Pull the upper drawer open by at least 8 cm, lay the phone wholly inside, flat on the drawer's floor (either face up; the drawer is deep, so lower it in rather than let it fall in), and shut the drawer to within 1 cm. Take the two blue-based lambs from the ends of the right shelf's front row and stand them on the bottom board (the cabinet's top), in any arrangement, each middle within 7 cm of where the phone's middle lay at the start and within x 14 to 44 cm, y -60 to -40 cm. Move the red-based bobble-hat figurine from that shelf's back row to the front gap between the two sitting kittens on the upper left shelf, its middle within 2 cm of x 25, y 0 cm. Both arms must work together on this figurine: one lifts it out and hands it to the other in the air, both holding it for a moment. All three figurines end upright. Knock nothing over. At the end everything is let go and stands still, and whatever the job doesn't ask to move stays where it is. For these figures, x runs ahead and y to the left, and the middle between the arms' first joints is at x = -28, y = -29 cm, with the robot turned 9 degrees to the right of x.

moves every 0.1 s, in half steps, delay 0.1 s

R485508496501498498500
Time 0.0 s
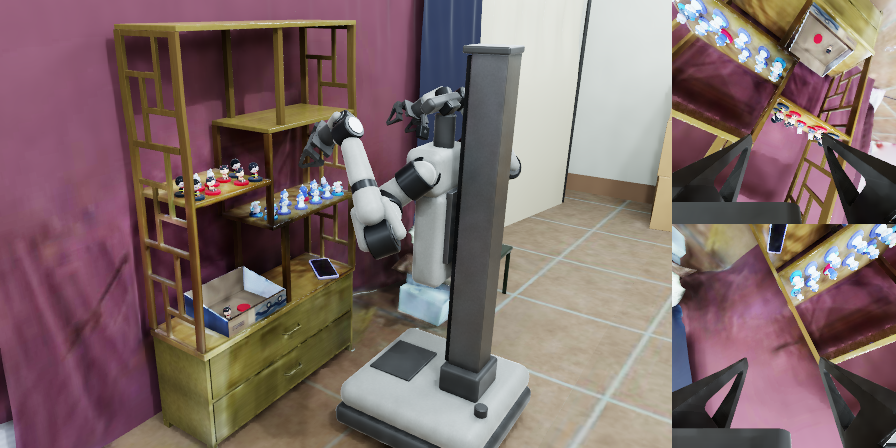C521 R555602763437563546424461448089e647632743 L479603661438563547477542412088e529633578

R469518491504496495500
R438534483505490491489
R418544475508486488489
R398554470509482484485
R389558467509482484491
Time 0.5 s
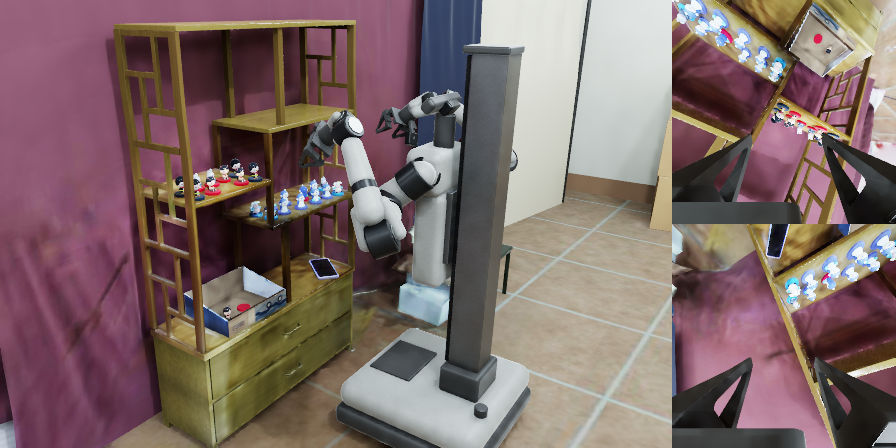C521 R542609761439566544425467443076e644626749 L479603661438563547477542412088e529633578

R385562466509480482486
R385562464511480482490
R385562464511480482486
R386562462511480482491
R385560464509480482495
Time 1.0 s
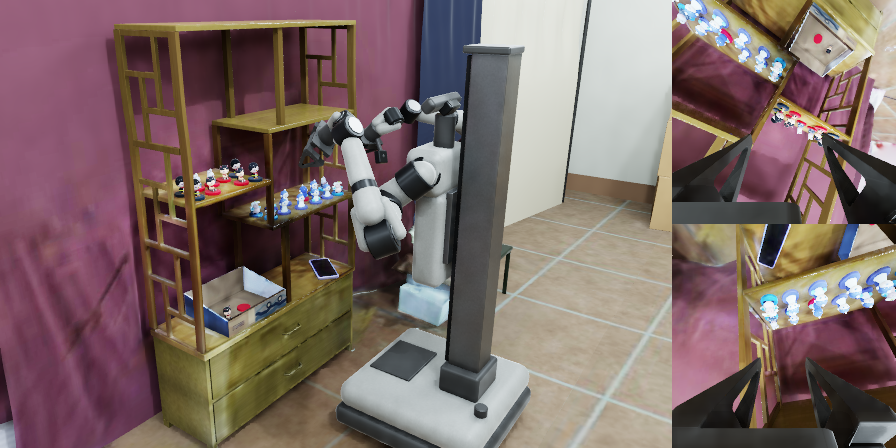C521 R513625755443571541430484431053e626605761 L479603661438563547477542412088e529633578

R385562464509480482500
R397558467509482484500e375446503
R410554467508484486500
R437546474503488488500
R458534480502490492500
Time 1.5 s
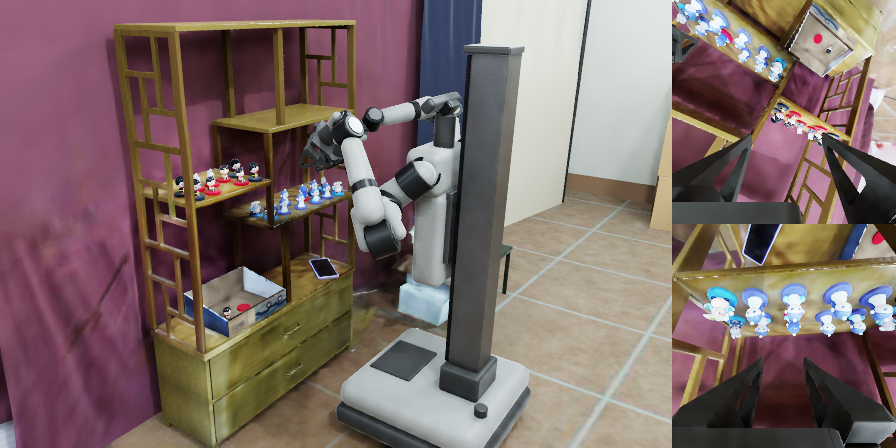C521 R488637749448575540438498422050e598589764 L479603661438563547477542412088e529633578

R480516488501494498500
R494510492e491486495
R500508494e497488497
R500502494
R499500489
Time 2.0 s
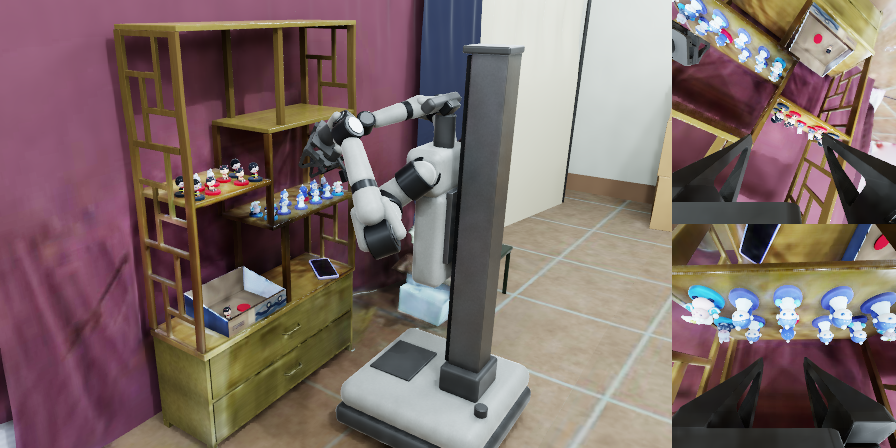C521 R484640749449576540439500421050e592586763 L479603661438563547477542412088e529633578

R499502489
R500504492
R499502496
hold
hold
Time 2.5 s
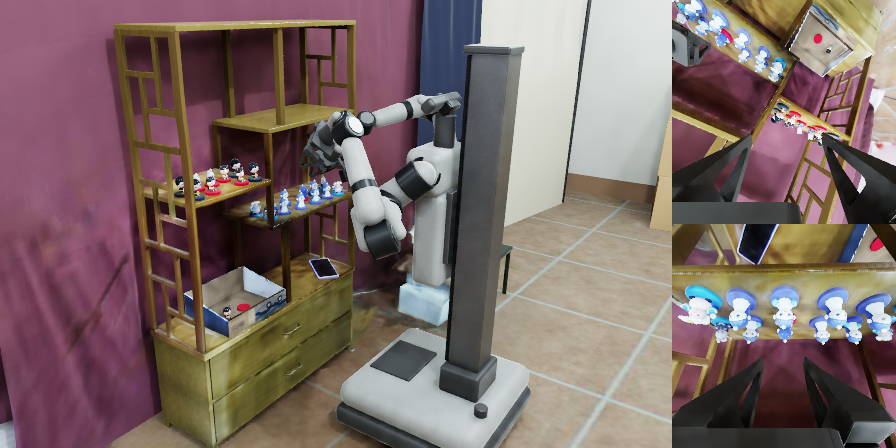C521 R484640747448576539440500420050e592586762 L479603661438563547477542412088e529633578

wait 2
R492510506499500498500
R485522510
R473538522497500497500
R465554528495500495500
R465558530496500493500e455498492 Le492508506
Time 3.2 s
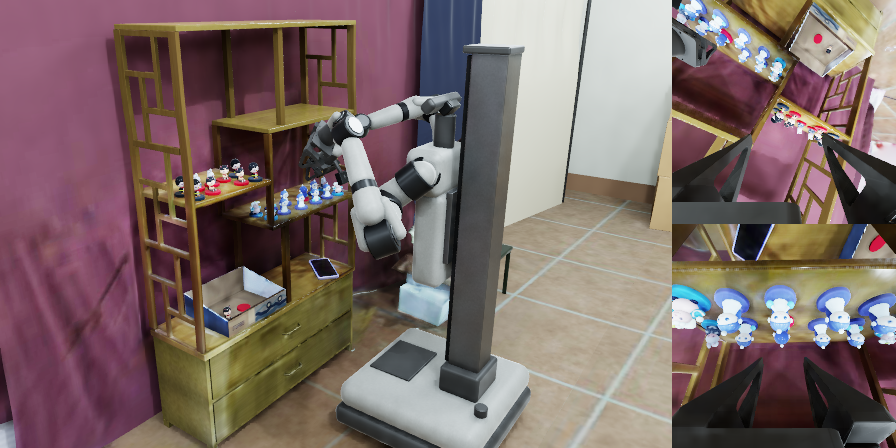C521 R480644749448578536441498419050e588586762 L479603661438563547477542412088e528633578

R466554524498498493500e453496489 Le492508506
R474540518
R477526514 L501496498
R486532513
R490536514
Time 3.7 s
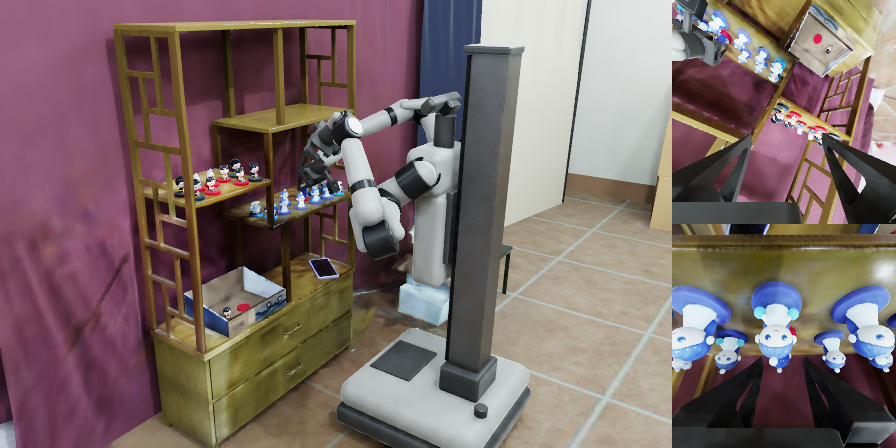C521 R473655753451580534442499419050e579587760 L479603662438564546477542412088e528633579

R493518510
R498506508e493490496
R500498508502502501492e497486495 L503506511501506502500
R498492506502502501492 L505512520500514506500
R498490499500500500492 L508518538501524513495
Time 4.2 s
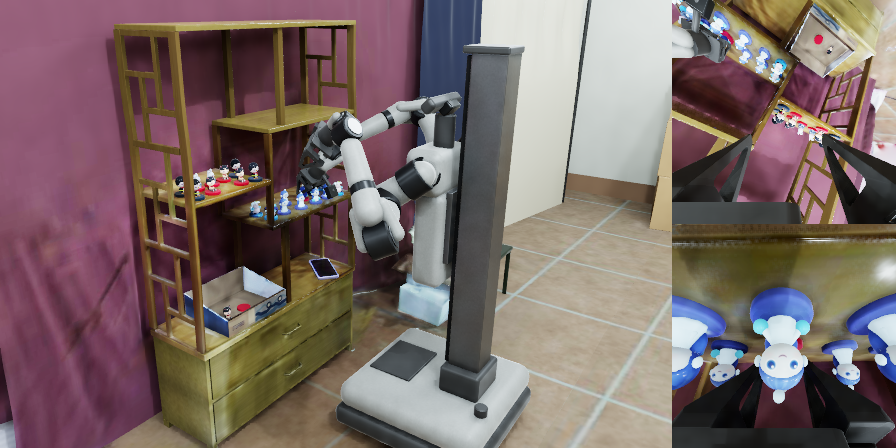C521 R472659755451580535440499420045e577588760 L479604662439563548475542413088e528634579

R499490502 L510522546502532515495
R499492502502500501483 L512528553503536518492
R499494502502500501483 L512526553503536519495
R499494504502500501483 L514526554503536519493
R499496504502500501483 L514524554503538519500
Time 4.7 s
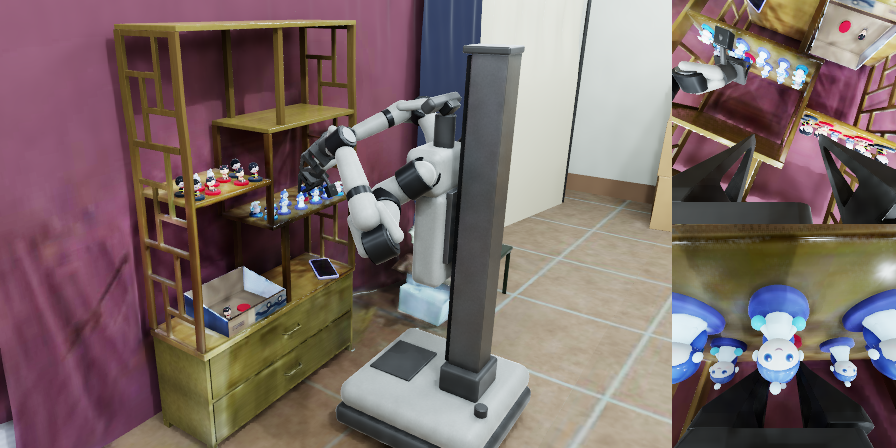C521 R472658755451580535441499420030e577587760 L482610675447554566445538425079e528636579

R499480502502500501492 L516526554503538518493
R501466502503500503492 L516526554503538519495e490484497
R502438501511500513492 L516526554503538519494e494470492
R508420502519502522490 L518534555500538516500
R514422496519496522490 L518536555500538515493
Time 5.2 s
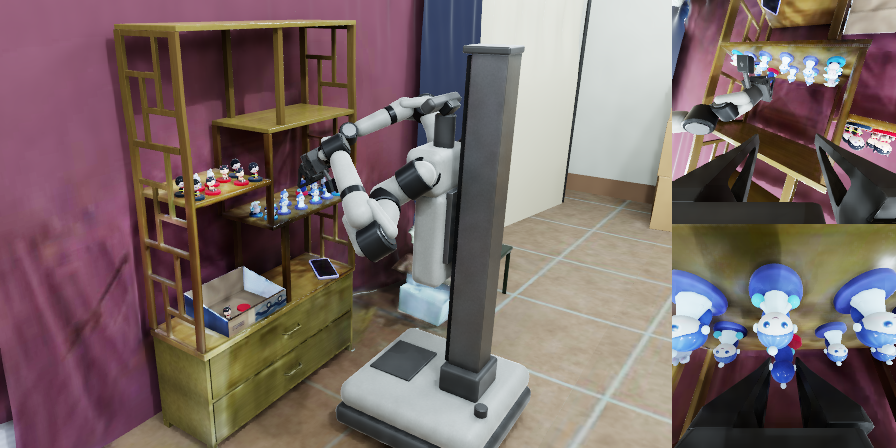C521 R472650754446576537441498419030e580585760 L485616688464543583418527450070e524633580

R519428491514494518490 L520538555500538516495
R531446478505484505490 L520538555500538516500
R542456462502474494490 L521540558500540515500
R553458442495464488490 L522538556500540515500
R562456428492458483490 L522534554500538516500
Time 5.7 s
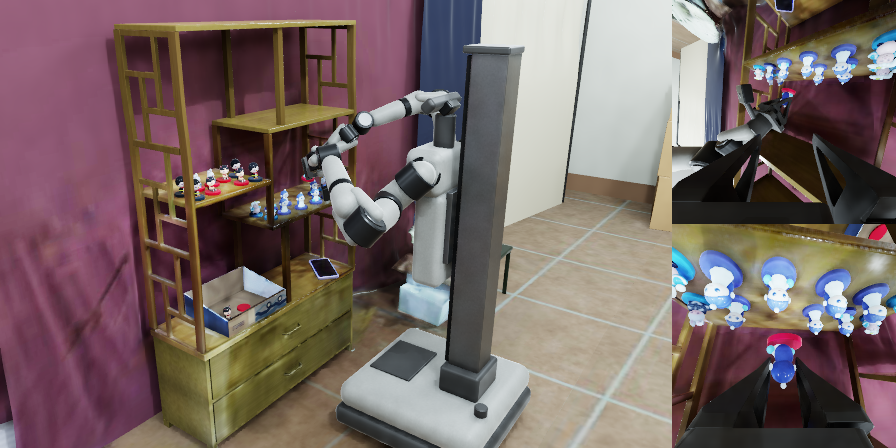C521 R479637746437571532455501411030e592581761 L488623702486537592403513480064e517625581

R556460434494460486490 L519532551501536517500
R547464444495466488490e528496497 L517532550502536515500
R536478460494476490490 L515528537499528510500
R523484475495486495490 L513520527498520508500
R510490493497494497490 L509510513499510504500
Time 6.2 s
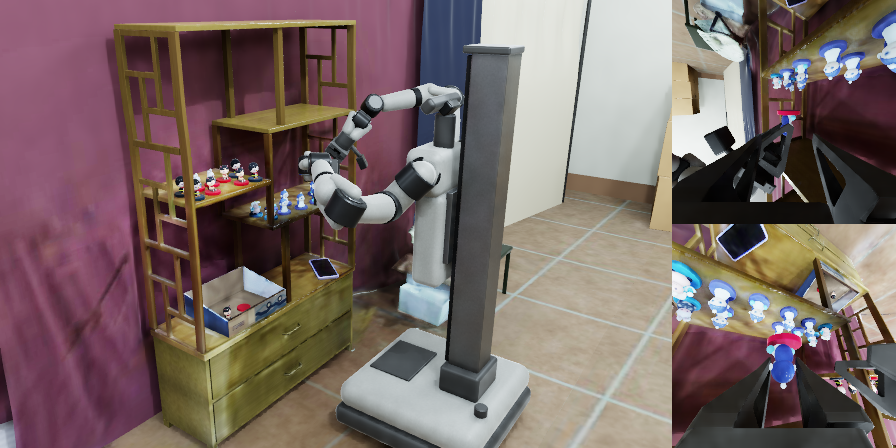C521 R492630731440580510484500401030e599578760 L492629714507536593400500508064e507616588

R503492497 L503508503
R499494502 L504506499
L502504499
L502504501
L502504501
L502504499
